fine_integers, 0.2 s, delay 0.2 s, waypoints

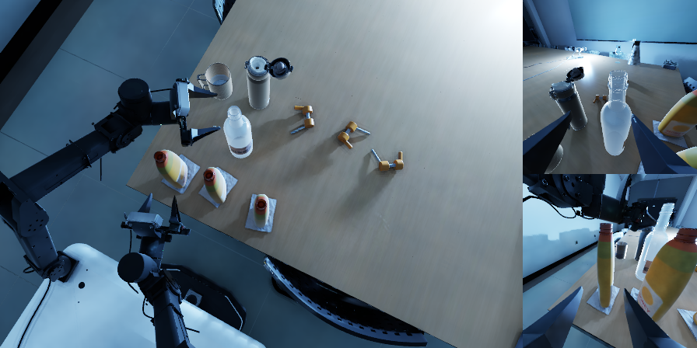R 300 97 149, 93 36 -11, 36 -93 -1, 58. L 549 71 234, 56 -81 -17, -83 -56 -7, 85. Camera 306 -190 973, 21 11 -97, 46 -89 0
30048,9738,14880,-21351,-3875,-19068,5792,54912,7127,23376,17897,-10118,15554,8454

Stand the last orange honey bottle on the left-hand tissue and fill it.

done
